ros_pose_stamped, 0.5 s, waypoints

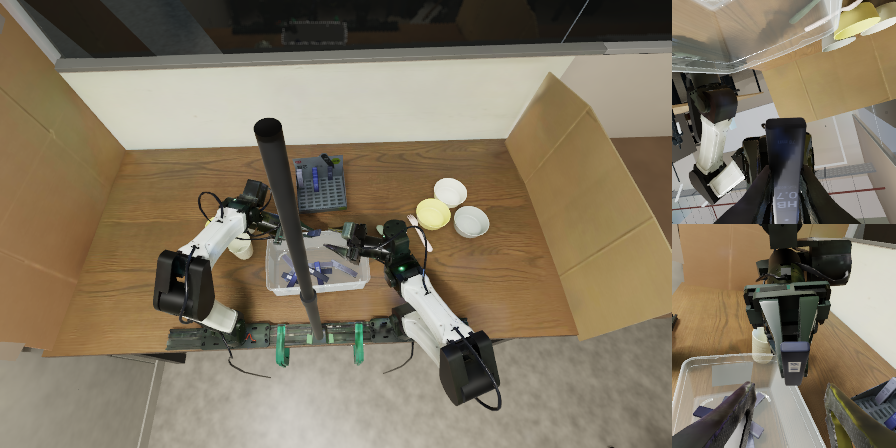R 211 -40 240, 32 94 -12, 93 -29 23, 43. L 240 19 213, -15 -94 -32, 93 -25 28, 17. Camera -166 -43 1007, 48 -2 -88, -4 -100 0
right_pose: {position: {x: 0.2109, y: -0.0400, z: 0.2402}, orientation: {x: -0.553, y: -0.502, z: -0.582, w: 0.322}}
right_gripper: {position: 0.0432}
left_pose: {position: {x: 0.2405, y: 0.0192, z: 0.2127}, orientation: {x: 0.690, y: 0.427, z: -0.384, w: 0.441}}
left_gripper: {position: 0.0174}

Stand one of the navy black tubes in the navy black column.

right_pose: {position: {x: 0.2248, y: -0.0086, z: 0.2464}, orientation: {x: -0.543, y: -0.513, z: -0.587, w: 0.312}}
right_gripper: {position: 0.0437}
left_gripper: {position: 0.0132}
